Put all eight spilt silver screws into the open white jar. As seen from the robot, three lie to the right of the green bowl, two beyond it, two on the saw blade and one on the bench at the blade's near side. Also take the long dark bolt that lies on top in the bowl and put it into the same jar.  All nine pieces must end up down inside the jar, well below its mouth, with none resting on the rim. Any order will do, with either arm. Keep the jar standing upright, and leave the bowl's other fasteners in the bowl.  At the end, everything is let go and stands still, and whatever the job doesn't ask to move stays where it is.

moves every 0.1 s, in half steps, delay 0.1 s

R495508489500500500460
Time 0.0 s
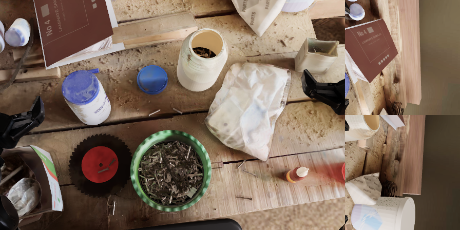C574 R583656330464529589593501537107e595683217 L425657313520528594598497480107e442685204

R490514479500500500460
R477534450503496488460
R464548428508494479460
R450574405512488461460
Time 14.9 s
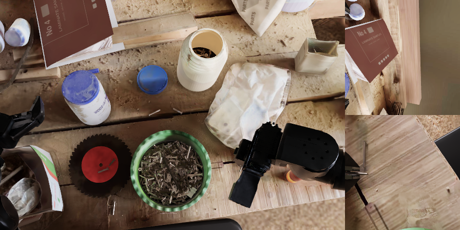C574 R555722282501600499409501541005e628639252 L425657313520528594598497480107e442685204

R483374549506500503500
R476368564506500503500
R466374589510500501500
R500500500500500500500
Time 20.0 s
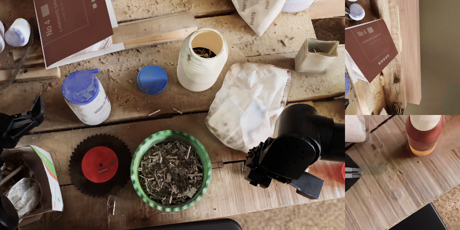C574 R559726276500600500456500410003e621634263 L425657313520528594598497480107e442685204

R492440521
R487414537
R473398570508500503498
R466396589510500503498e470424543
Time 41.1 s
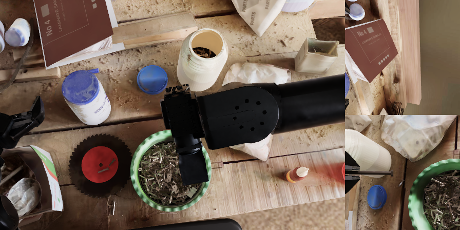C574 R512668312504586551402513487008e595614282 L425657313520528594598497480107e442685204

R545422617563516518493
R549446623557512517493
R549492617537510511493
R547530605521508508493
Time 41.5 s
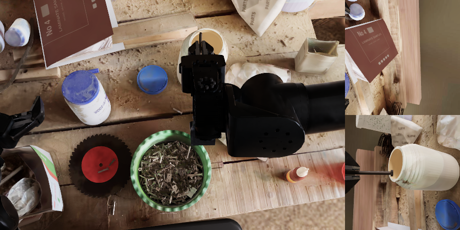C574 R520653336501555583400502500008e603610279 L425657313520528594598497480107e442685204

R534540571510504503493
R522538540
R508518517
R503506506
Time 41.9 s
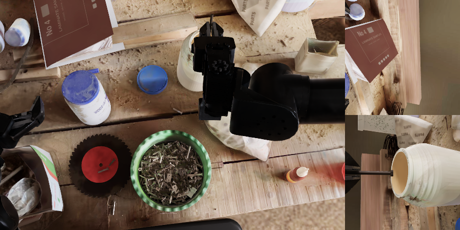C574 R526659349502550587400500502008e605614278 L425657313520528594598497480107e442685204

hold
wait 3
R498506500
R498514500
R498536498
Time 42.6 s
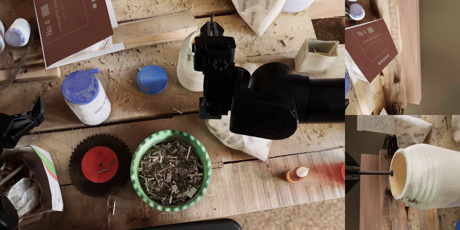C574 R526660350502550587400500502008e605615278 L425657313520528594598497480107e442685204

R498552498
R500562498
R500560498
R500546498498502500515
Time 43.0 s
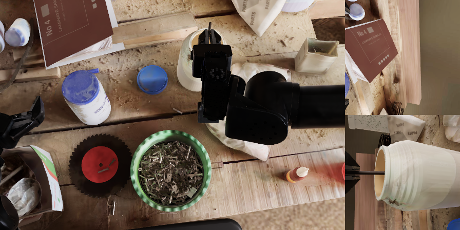C574 R526669350502549587400500502008e604619278 L425657313520528594598497480107e442685204

R500532496498502500515
R498514498500500502512
R500506500
hold
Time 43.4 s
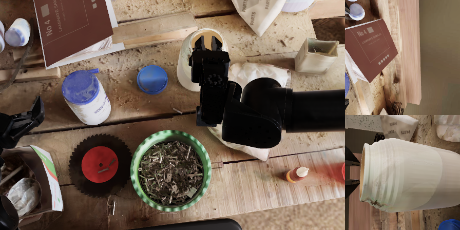C574 R526674350502550587400500503021e603622279 L425657313520528594598497480107e442685204

hold
hold
hold
hold
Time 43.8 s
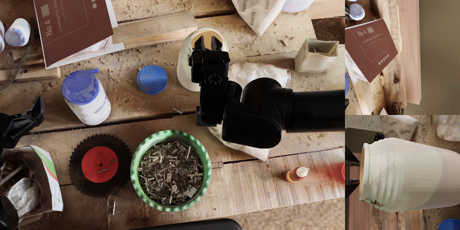C574 R526674350502550587400500502021e603622278 L425657313520528594598497480107e442685204

hold
hold
R503488494 L509512491500500500460
R503476490 L516524483500500500460
R517452486 L536556463504506522460
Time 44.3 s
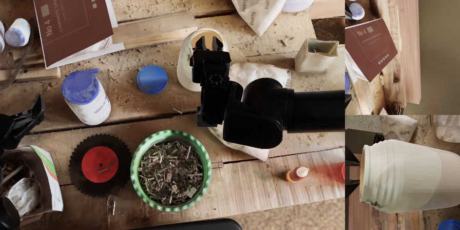C574 R526674349502550586400499503021e604621278 L426658312520527594598498480089e442685200

R534436483 L551578446508512543460e499482331
R565438490 L562604433497520556460e458454319
R587448496 L559606431490524565471
R614468504500502498524 L556594441474528562487
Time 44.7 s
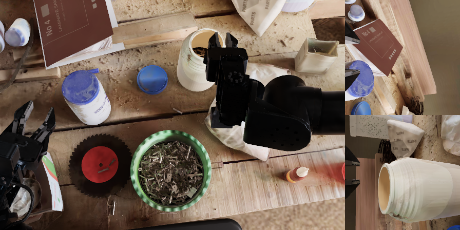C574 R535664346502550586400499502021e613616273 L434670303518529594591532473034e439680176

R626478510500502500524 L553588447457530556500
R621492513500502500516 L548564456451534552500e358438541
R609498512e561504431 L548560458448538545500
R575500509e539508451 L542554464446540537500
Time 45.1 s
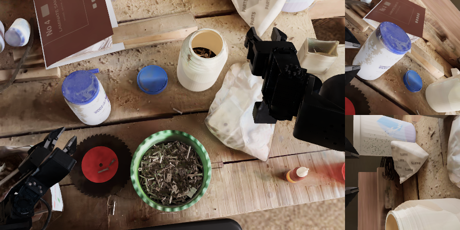C574 R558661348501551586400500502043e629613260 L443688292519563575565549442027e417668174

R550504507 L539556465443538531500
R520504502 L535562467438528522500
R508500501 L537566467432520516500
L535576473441512511500
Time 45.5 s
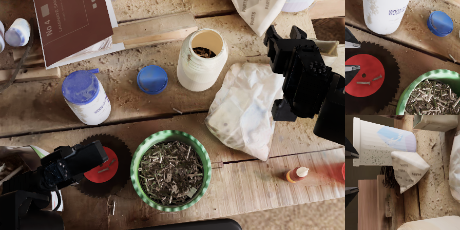C574 R566661349502550586400499503044e633614254 L451702282519592533541523412027e399657200

L530586477451508508500
L521568488474504504500
L511548495494500501500
L504524498e513520489
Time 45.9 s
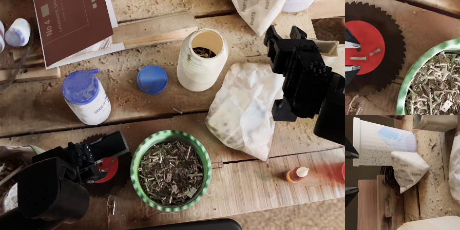C574 R566661349502551586400500503044e633614254 L456717278516598506537500407027e402657217

L501510494
hold
hold
hold
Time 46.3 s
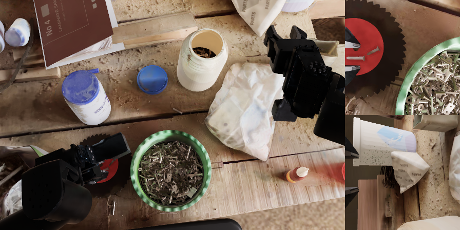C574 R566661349502551586400500503044e633614254 L456719278516598506537500407027e403660215

L498506498
L496510498
L496514496
L496514496
L496512496
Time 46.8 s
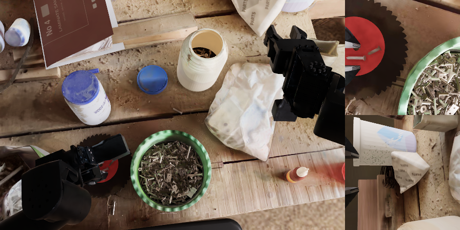C574 R566661349502550586400500503044e633614254 L456720277516598506537500407027e403660214

L498510498
L498512498
L498514498
L498514496e511516487
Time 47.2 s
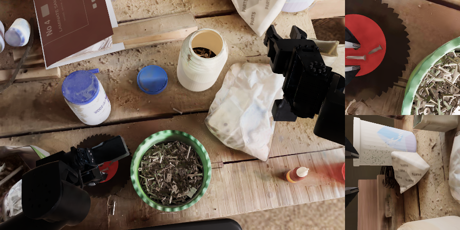C574 R566661349502550586400500503044e633614254 L455723277516599506537500407027e404661212

L500510498e513516489
L502512496
L500510498
L500508500
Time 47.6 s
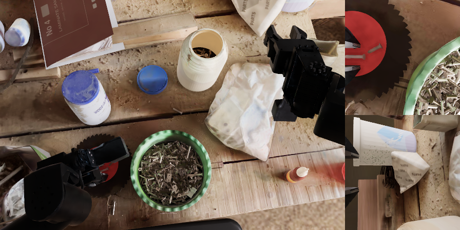C574 R566661349502550586400500503044e633614254 L455725277516598506537500407026e405663210

L500508500
L500510500
L500514498
L500500500
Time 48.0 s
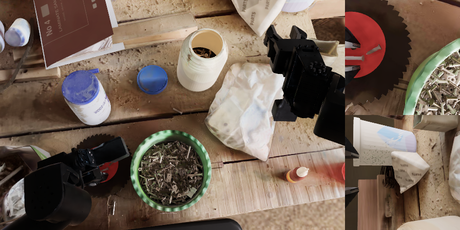C574 R566661349502550586400500503044e633614254 L455725277517598507537500407027e405663210

L500500500500500500500
hold
hold
L500502498500500500473
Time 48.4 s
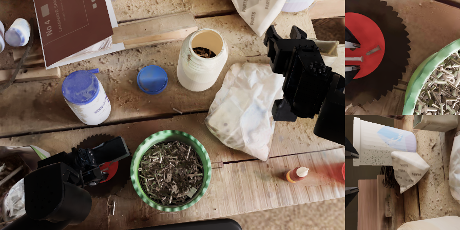C574 R566661349502550586400500503044e633614254 L455725278517598507537500407027e405663210

L500502498500500500473
L498502500500500500484
hold
hold
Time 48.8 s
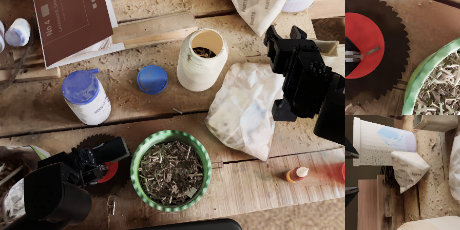C574 R566661349502550586400500503044e633614254 L455725278517598507536500407004e405663210

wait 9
L500488500
L502472502
L516436520
L529410535
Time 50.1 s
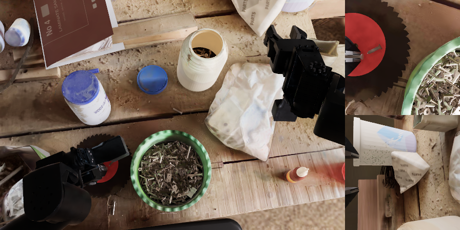C574 R566661349502550586400500503044e633614254 L456722277517598505537499407004e405662213

L549394561512518501496
L563390576520534502496
L571394585526548504496
L574400589530554507496
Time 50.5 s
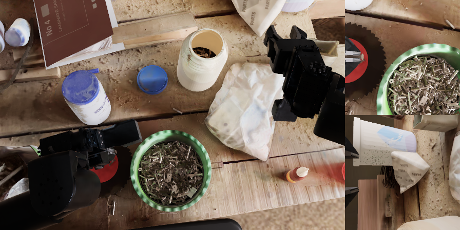C574 R566661349502550586400500503044e633614254 L466703288517598510522506403004e406655228

L576408589533560509496
L578414590535564511496
L576420587533564515496
L576424587533562517496e526446567
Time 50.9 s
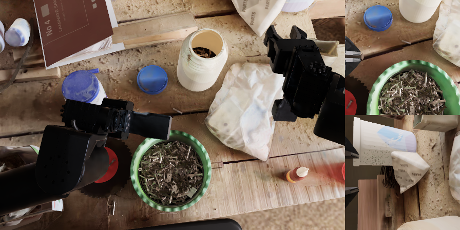C574 R566661349502550586400500503044e633614254 L482686305518596523477527407004e410648242

L578428590535562517496e532440567
L578430592536562519496
L584438596534558523496
L589444601532554525496
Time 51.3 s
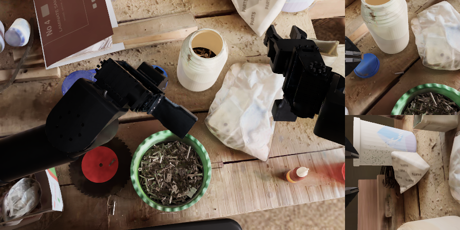C574 R566661349502550586400500503044e633614254 L498673322520591537435540436004e418638255

L593462603530548523496
L591478605526542520496
L582508592517526516496
L571524583509512509496
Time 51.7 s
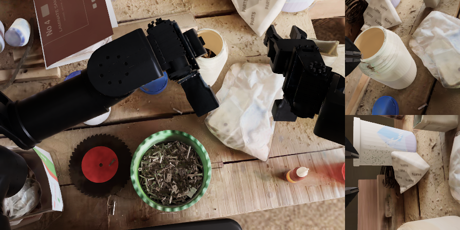C574 R566661349502550586400500503044e633614254 L517668342521586547413539469004e434629267

L547532553504504504496
L525524530
L511510513
L504502504
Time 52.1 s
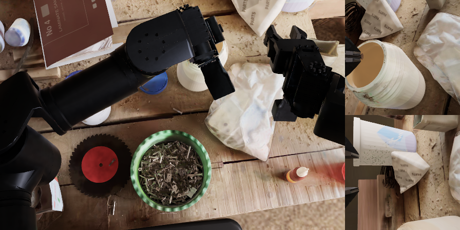C574 R566661349502550586400500503044e633614254 L526673352520585549411537472004e447627271

hold
hold
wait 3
L504508500
L504520500
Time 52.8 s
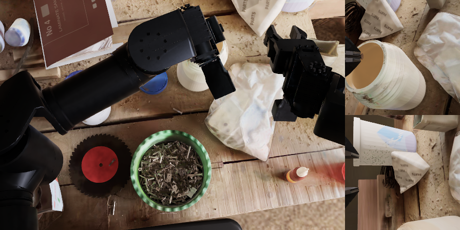C574 R566661349502550586400500503044e633614254 L526674352520585549411537473004e448627271

L502528498500500500514
L500532498498500500513
L500520498498500500510
L500510498
